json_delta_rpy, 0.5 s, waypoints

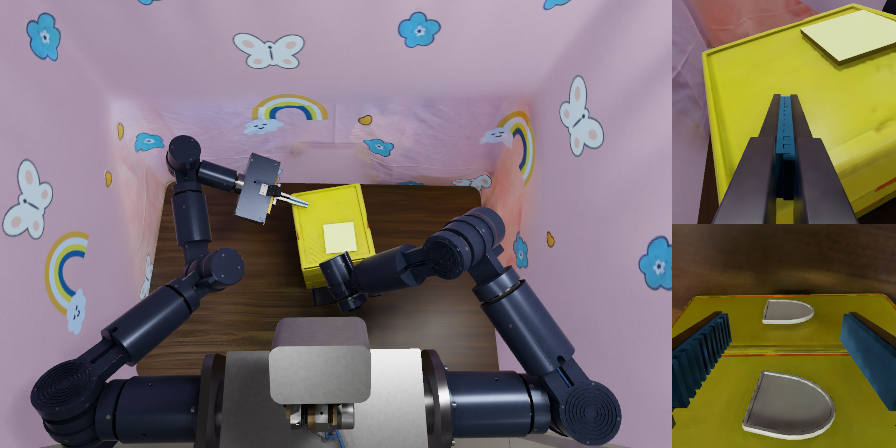R 290 -40 90, 32 5 -95, -15 99 0, 61. L 470 59 239, -16 -90 -40, -96 24 -15, 0. Camera 25 -15 1257, 36 -1 -93, -1 -100 1

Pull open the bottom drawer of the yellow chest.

{"right": {"position": {"x": 7.9, "y": 2.4, "z": -52.3}, "rotation": {"roll": -0.1, "pitch": 0.2, "yaw": 0.5}}, "left": {"rotation": {"roll": 0.6, "pitch": 0.2, "yaw": -0.2}}}
